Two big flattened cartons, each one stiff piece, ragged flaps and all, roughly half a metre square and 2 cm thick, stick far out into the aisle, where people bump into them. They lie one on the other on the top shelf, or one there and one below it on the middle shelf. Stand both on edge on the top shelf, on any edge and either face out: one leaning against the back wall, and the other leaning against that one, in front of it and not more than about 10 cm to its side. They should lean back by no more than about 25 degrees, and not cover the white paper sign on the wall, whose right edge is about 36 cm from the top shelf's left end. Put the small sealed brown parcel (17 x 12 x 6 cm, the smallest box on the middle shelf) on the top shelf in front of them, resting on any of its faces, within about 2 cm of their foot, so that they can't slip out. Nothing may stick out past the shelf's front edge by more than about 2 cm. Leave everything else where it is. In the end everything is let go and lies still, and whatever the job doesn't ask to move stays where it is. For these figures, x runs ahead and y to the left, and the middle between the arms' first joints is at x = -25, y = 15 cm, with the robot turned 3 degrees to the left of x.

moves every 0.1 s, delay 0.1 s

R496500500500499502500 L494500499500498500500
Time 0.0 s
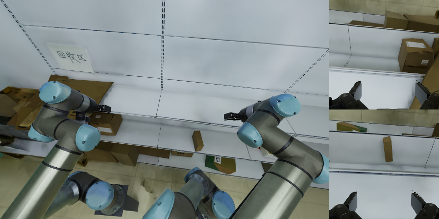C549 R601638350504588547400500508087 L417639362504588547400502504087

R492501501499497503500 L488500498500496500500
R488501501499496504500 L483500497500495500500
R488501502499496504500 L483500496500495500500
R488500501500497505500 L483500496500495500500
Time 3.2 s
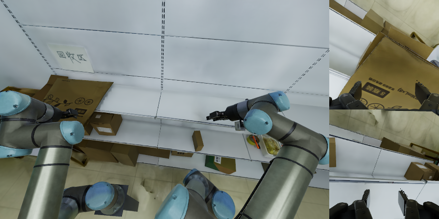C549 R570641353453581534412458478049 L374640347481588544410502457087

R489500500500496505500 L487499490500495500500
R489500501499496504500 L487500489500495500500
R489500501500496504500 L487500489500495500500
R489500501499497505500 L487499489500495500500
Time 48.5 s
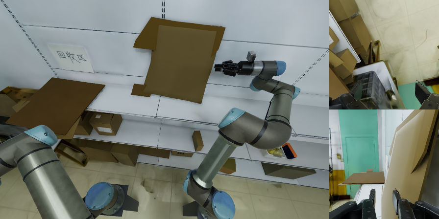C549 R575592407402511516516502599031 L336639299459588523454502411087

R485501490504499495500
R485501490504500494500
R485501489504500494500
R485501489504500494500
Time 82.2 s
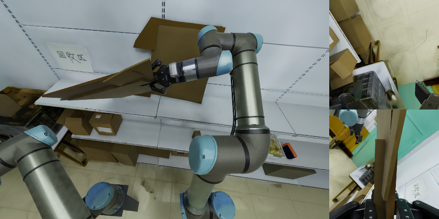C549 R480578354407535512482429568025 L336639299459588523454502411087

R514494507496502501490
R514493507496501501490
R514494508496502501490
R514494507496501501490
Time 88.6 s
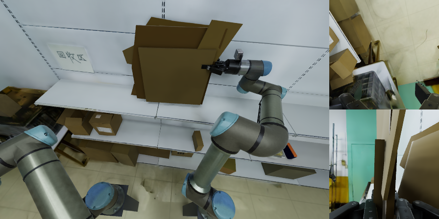C549 R554585401401502512512500599025 L336639299459588523454502411087

R508504508
R507504508498500501490
R507504507
R506504506498500501490
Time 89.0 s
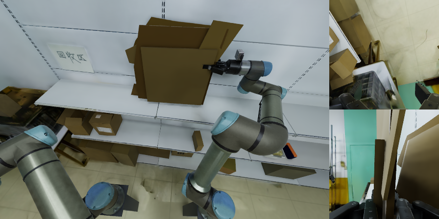C549 R556586403401502513513502599025 L336639299459588523454502411087

R506504505
R505503505498501501490
R505503505
R505503505
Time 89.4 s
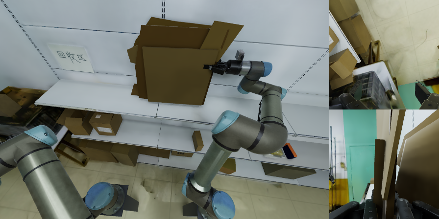C549 R558587405401501513513504599025 L336639299459588523454502411087

R504503504499500500490
R504503504
R504502504
R504502504499500501490
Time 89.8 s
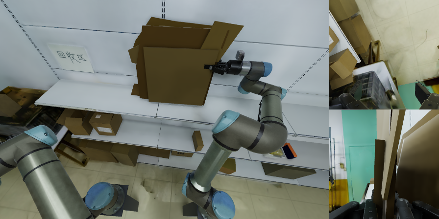C549 R559587406401501513513505599025 L336639299459588523454502411087

R504502504
R503503503
R503503503
R504503503
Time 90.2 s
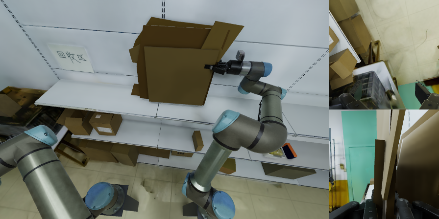C549 R560588406401500513513506599025 L336639299459588523454502411087

R504502503499500500490
R504502503
R503502504
R503503504499500501490
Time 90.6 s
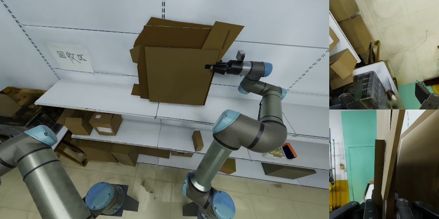C549 R560588407401501513513506599025 L336639299459588523454502411087

R503503503
R503502502
R502501502
R502501502
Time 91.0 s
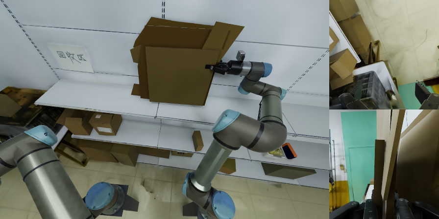C549 R561588407401500513513507599025 L336639299459588523454502411087

R501501502
R501502502
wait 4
R500502500
R500505500
R500505500500500500514
R500503500500500500512
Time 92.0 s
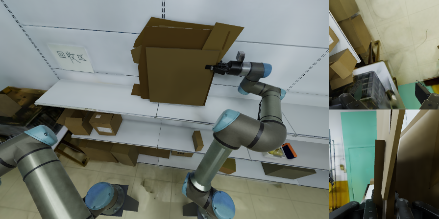C549 R561589408401500513513507599025 L336639299459588523454502411087

R500500500499500500512
R500500500499500500507
hold
hold
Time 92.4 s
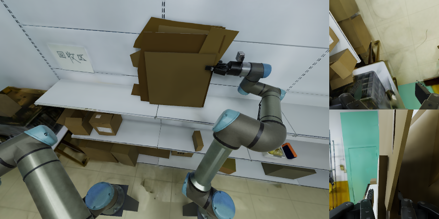C549 R561590408401500513513508599037 L336639299459588523454502411087

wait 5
R506500501
R512501502
R517501502499500500500
R517501502498500500500
R517500503
